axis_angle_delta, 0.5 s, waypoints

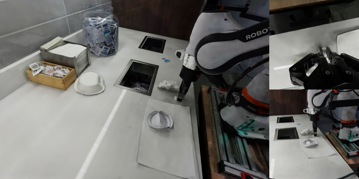R 275 37 15, -5 1 -100, 15 99 0, 18. Camera 379 516 416, 17 -73 -66, -94 -32 10

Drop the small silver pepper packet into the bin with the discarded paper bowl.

position: 4.2 0.8 -0.8; rotation: 0.23 -0.70 0.68 2.3; gripper: 1.9
